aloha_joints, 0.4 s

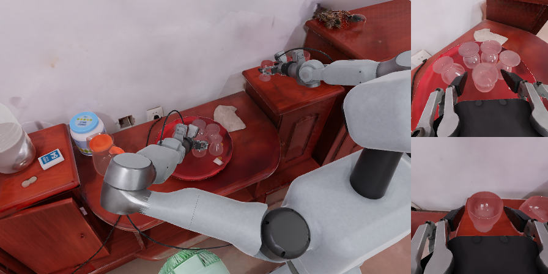R joints -138 -43 81 77 116 -1 16, 792 -308 202, 86 6 -50, 7 -100 0, 87. L joints 137 40 -70 -94 -91 -1 9, 592 144 90, 51 -56 -65, -74 -67 0, 75. Camera -151 453 1053, 59 -27 -76, -42 -91 0
[2.387, 0.701, -1.220, -1.644, -1.595, -0.016, 0.162, 0.74, -2.402, -0.751, 1.406, 1.337, 2.030, -0.018, 0.283, 0.87]

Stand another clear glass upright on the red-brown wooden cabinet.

[2.392, 0.712, -1.225, -1.636, -1.600, -0.017, 0.162, 0.41, -2.296, -0.526, 1.415, 1.560, 2.036, -0.002, 0.219, 0.88]
